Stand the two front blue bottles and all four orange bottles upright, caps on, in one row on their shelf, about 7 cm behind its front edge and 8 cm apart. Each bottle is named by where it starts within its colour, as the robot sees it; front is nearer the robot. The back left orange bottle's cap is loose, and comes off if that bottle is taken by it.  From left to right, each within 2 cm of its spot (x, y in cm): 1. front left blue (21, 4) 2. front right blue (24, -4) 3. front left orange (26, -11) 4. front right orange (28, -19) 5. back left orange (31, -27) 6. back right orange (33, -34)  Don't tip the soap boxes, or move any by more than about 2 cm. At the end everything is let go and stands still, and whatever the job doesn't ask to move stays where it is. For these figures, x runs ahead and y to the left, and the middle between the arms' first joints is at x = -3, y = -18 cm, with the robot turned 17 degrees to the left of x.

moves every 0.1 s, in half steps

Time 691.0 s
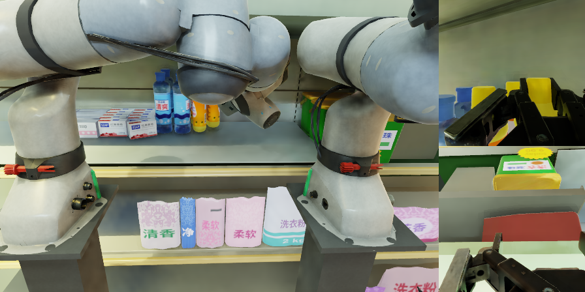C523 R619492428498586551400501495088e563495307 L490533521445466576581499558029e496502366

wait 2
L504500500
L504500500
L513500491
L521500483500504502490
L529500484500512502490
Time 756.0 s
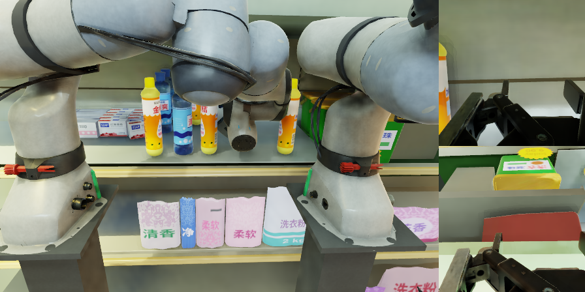C523 R619492428498586551400501495088e563495307 L514556520496478598600501504067e496502362

L459508509502480498500
L462508506502480498500
L462506504502480498500
L464506504500482498500
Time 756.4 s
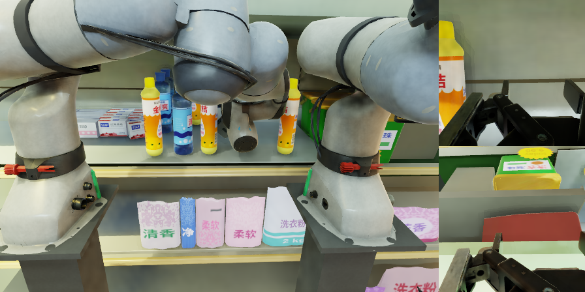C523 R619492428498586551400501495088e563495307 L509556521489477597599501512067e496502364

L468506504500484496500
L470506502500484496500
L470506502500484496500
L472506500500484498500
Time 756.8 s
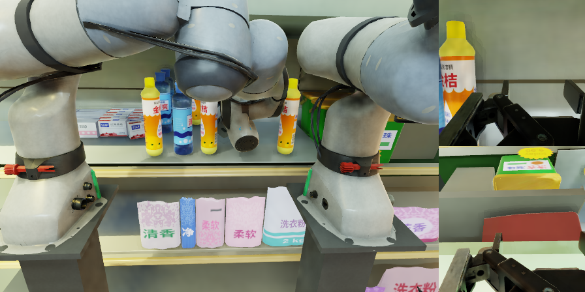C523 R619492428498586551400501495088e563495307 L505556521484477596599501517067e496501365

L472506500500484498500
L478506501500486496500
L484506501498490496500
L490508499498492496500
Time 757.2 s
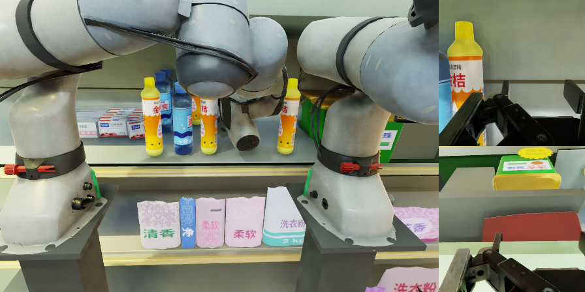C523 R619492428498586551400501495088e563495307 L503556522480477595598501521067e496500366

L492508500500494498500
L492508500500494498500
L492508500500494498500
L494506500500494498500
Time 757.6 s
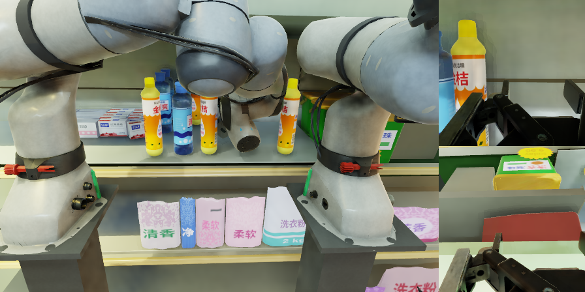C523 R619492428498586551400501495088e563495307 L502557521478477595597501522067e496500367

hold
hold
L504500502
hold
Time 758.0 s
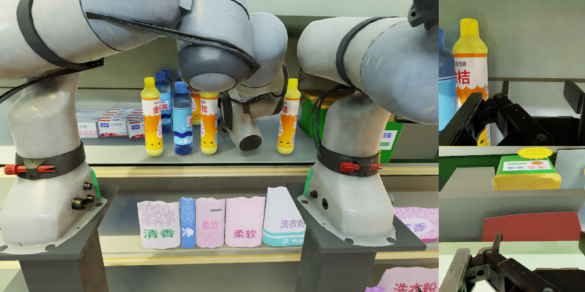C523 R619492428498586551400501495088e563495307 L502557521477477595597500524067e496499368

hold
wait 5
L488500499500494500500
L476500499500488500500
L456500503500476500500
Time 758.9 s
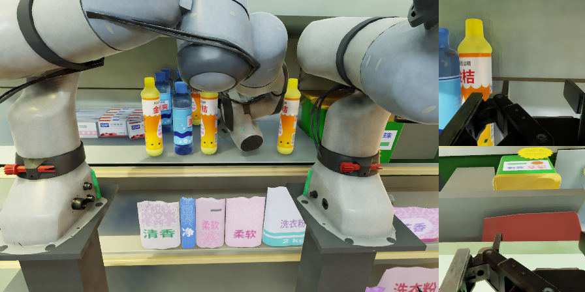C523 R619492428498586551400501495088e563495307 L500557521473477593596500528067e496499369

L441500508500466500500
L431502522498458500500
L428502534498454498500
L431502546496452498500
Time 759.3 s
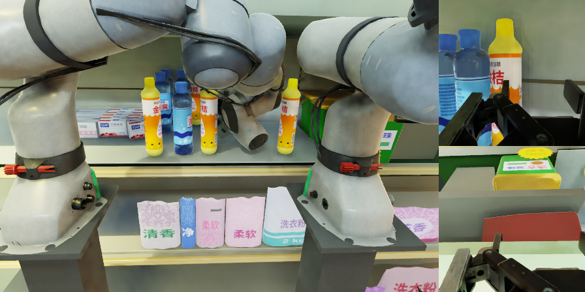C523 R619492428498586551400501495088e563495307 L489557523453475585588500548067e497499375

L437502550496452496500
L453502543496456496500
L468502532498462496500e496518572
L479502519498470498500e497520552
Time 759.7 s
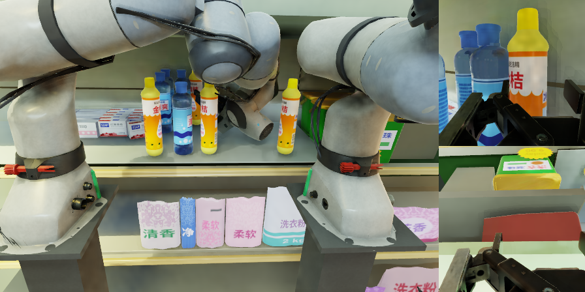C523 R619492428498586551400501495088e563495307 L479557528433478571573500569067e496499388

L485500511500478500500
L485502513502486502500
L481502517504492504500
L483504521504496504500
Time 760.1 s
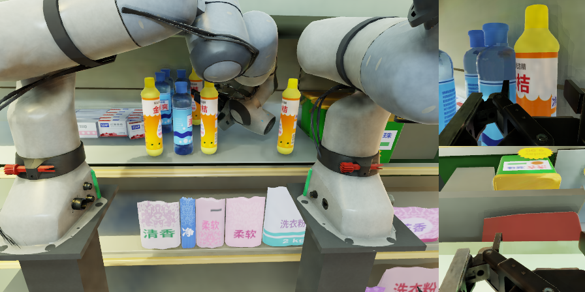C523 R619492428498586551400501495088e563495307 L475556529426480564566500575067e496499392

L485504523
L489502523504500504500
L495502520504502504500
L499504516506504504500
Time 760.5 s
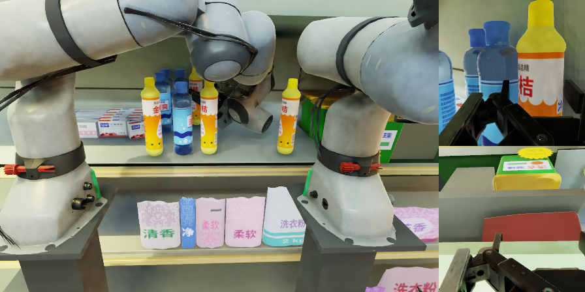C523 R619492428498586551400501495088e563495307 L473556531425480563564500577067e495500394

L501504514506504504500
L503504514506504504500
L503504514506504504500
L503504514506504504500
L503502512506504504500
L501500510504504504460
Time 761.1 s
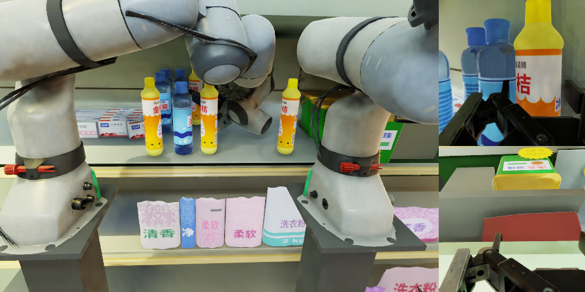C523 R619492428498586551400501495088e563495307 L473557532426478563565501576067e495501395

L501498508504502502460
L500496504504502500460
L500494502502502498460
L500494500502502498460
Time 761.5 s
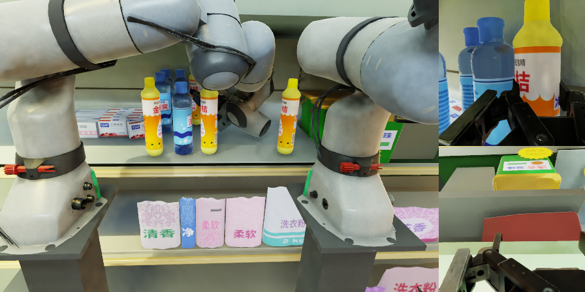C523 R619492428498586551400501495088e563495307 L473558533426476564565501576045e495503395

L500494500500502496460
L500494500500500498460
L500494498500500498460
L500494496
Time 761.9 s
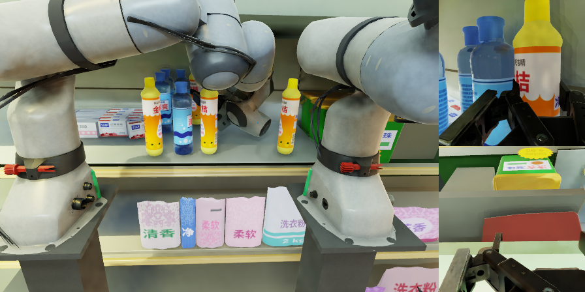C523 R619492428498586551400501495088e563495307 L473557533427477564566500575045e495503395

L500494496
L500494496
L500494496
L500490496
L500484496
L498478496
L498474496
L496478494
L496484494
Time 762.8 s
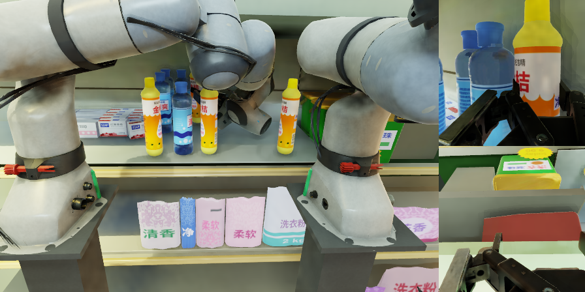C523 R619492428498586551400501495088e563495307 L474556534427477564566499575045e496503395

L494486494
L494488494
L494488494
L494488494
L494490494
L496492494
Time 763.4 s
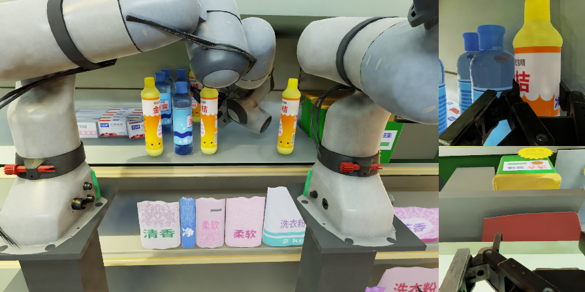C523 R619492428498586551400501495088e563495307 L473555533426477563566498575045e496502394

L498494496
L498496498
L500500500
hold
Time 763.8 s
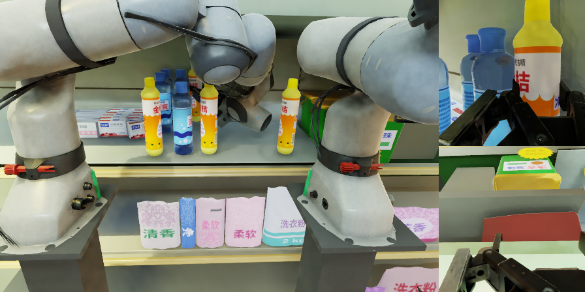C523 R619492428498586551400501495088e563495307 L472554532426478563565499576045e495501394

L504500502
L504500502
L504500502
hold
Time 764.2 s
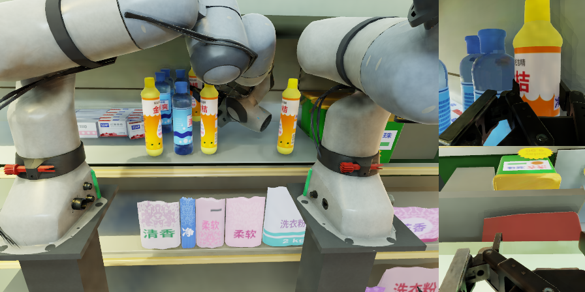C523 R619492428498586551400501495088e563495307 L473554532426478564565500576045e495501394

hold
hold
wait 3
L513502491500502500490
L525502480500504500490
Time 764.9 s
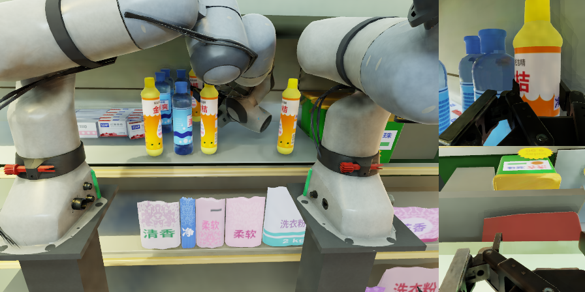C523 R619492428498586551400501495088e563495307 L473554532427477564566500575045e496501393

L540502468500514500490
L551500459502520500490
L557498453502532498490
L557498451502540496490
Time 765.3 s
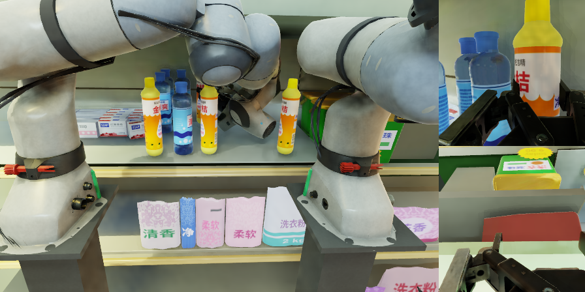C523 R619492428498586551400501495088e563495307 L482555528435476572574502567045e496500387

L557496455502548494490
L555492461502550494490
L556490469502552494490e498502402
L560488476502552492490e496516408
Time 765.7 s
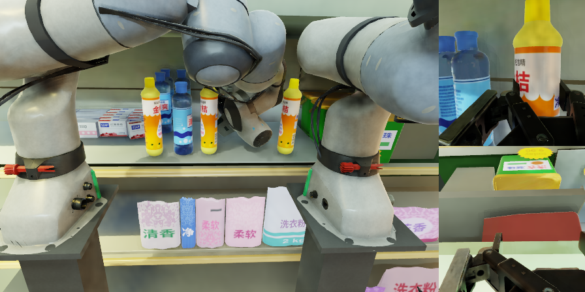C523 R619492428498586551400501495088e563495307 L492557523456478587589503545045e497498374

L571486482502552492490
L583484487504554494490
L593482492508552495490
L599482494510552497490
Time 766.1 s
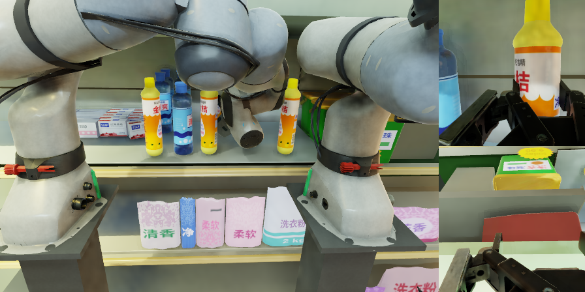C523 R619492428498586551400501495088e563495307 L504557520480482596598502521045e496498365

L586482497512542497490
L589484494512540497490
L593484490512538495490e498554470
L595484488510538495490e498544476
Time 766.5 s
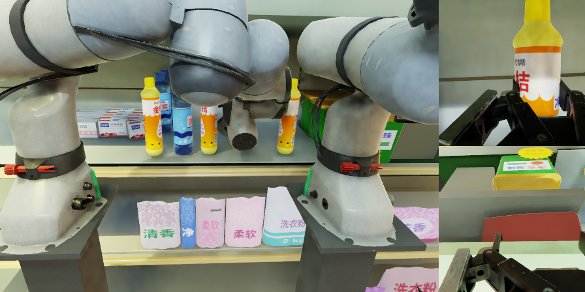C523 R619492428498586551400501495088e563495307 L516557518498481598600502502045e495502360

L602484478508536495490
L602484468508534493490
L582484475508526493490
L572484464508524493490e494520472
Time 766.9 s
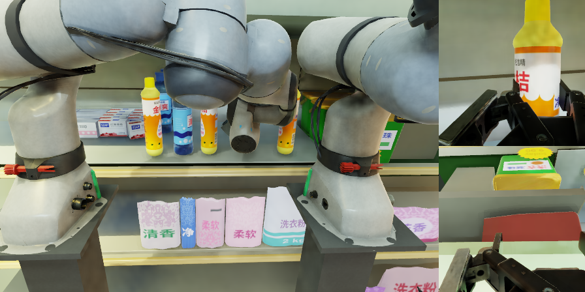C523 R619492428498586551400501495088e563495307 L527557512511481598599502489045e494502356

L565484458508522495490e492516467
L552484439508518493490
L539484422508514493490
L520484407509510491490
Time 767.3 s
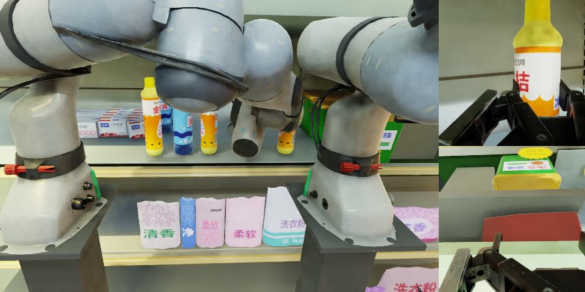C523 R619492428498586551400501495088e563495307 L534557506519481596598503482045e493502352

L500482400507506490490
L486480403507502488490
L476478404505500486490
L472476404503498486490
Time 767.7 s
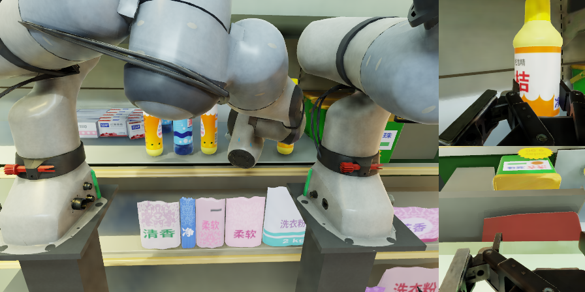C523 R619492428498586551400501495088e563495307 L536558490525480595597505476045e487501339

L470476406503498486490
L472476404503502486490
L476476406503504486490
L479478419503504486490
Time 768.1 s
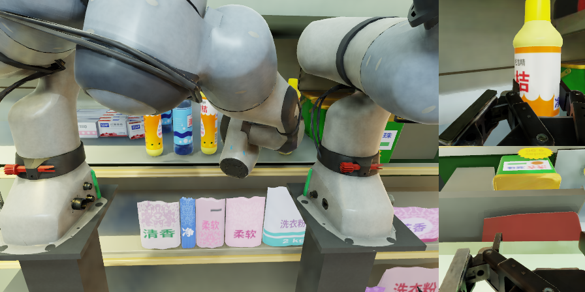C523 R619492428498586551400501495088e563495307 L535558475529480594596505471045e481497330

L482478431503504486490e453486447
L486478443503506486490e461492455
L489478455503506484490
L490480467503504484490
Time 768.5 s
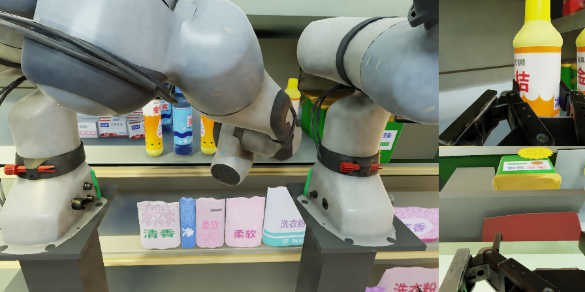C523 R619492428498586551400501495088e563495307 L534558466534480592594506467045e475496323

L494482474503502484490
L495482478503502486490
L495484480503502486490
L495484484503502484490
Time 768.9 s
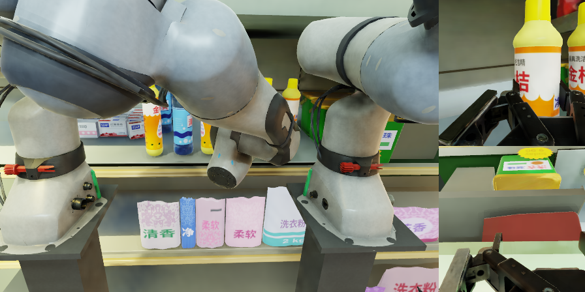C523 R619492428498586551400501495088e563495307 L534558463536480591593505465045e473496321

L495490488503502484490
L495496492501500486490
L496500494501500486490
L496500496501498488490
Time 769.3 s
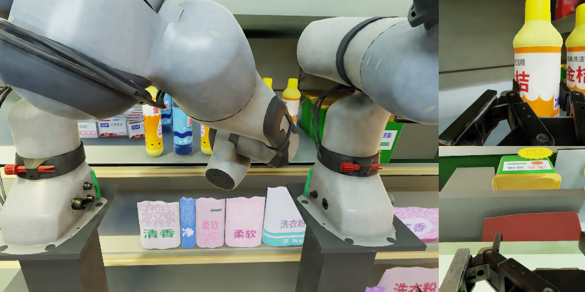C523 R619492428498586551400501495088e563495307 L534558462537479591593505464045e473496321

L496500496501498488490
L496500496501498488490
L496500496499498488490
L496500498499498488490
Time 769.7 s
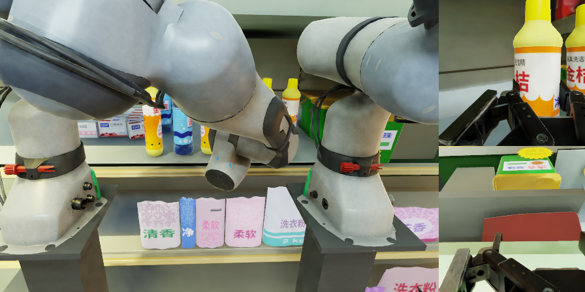C523 R619492428498586551400501495088e563495307 L534558462536479591593504464045e473496321

L498500498499498488490
L500500498500500492490
L504500498
L506500498
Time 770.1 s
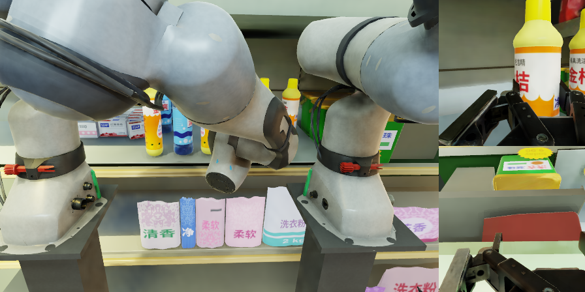C523 R619492428498586551400501495088e563495307 L533558462535478591593500464045e472496320

L506500498
L506500498
L506500498
L504500500
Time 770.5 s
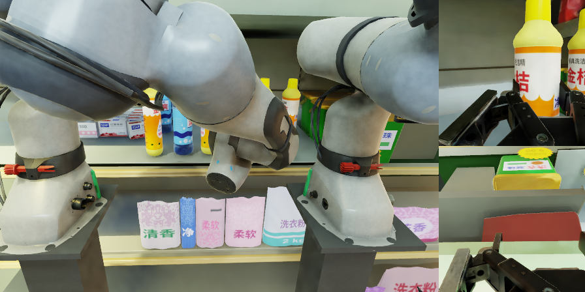C523 R619492428498586551400501495088e563495307 L533558462535477591593500464045e472496320

hold
hold
hold
L502500502500500500522
L502500502500500500522
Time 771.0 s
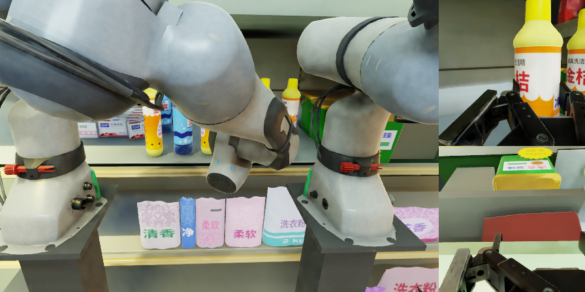C523 R619492428498586551400501495088e563495307 L533558462535477591593500464048e472496320

L502500502500500500522
L500500502500500500516
hold
L498502504
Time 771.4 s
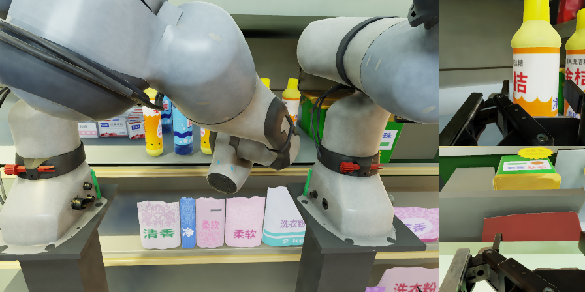C523 R619492428498586551400501495088e563495307 L534558462535477591593499464067e472496320

L498502504
L498502504
L498502504
L498502504
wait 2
L493502488
